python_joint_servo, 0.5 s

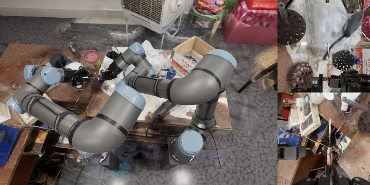R joints -41 -104 -113 -20 131 36, 369 225 220, -23 74 -64, 32 -56 -76, 7. L joints -30 -67 -124 -108 50 40, 370 286 255, 38 -65 -66, 33 -57 75, 32. Camera -187 -4 1056, 49 0 -87, -1 -100 -1
right.servo_j([-0.720, -1.821, -1.980, -0.345, 2.290, 0.620])
right.gripper.move(0.007)
left.servo_j([-0.528, -1.167, -2.164, -1.885, 0.867, 0.704])
left.gripper.move(0.032)

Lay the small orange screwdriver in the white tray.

right.servo_j([-0.720, -1.822, -1.977, -0.346, 2.292, 0.623])
right.gripper.move(0.000)
left.servo_j([-0.567, -1.170, -2.202, -1.816, 0.850, 0.660])
left.gripper.move(0.024)
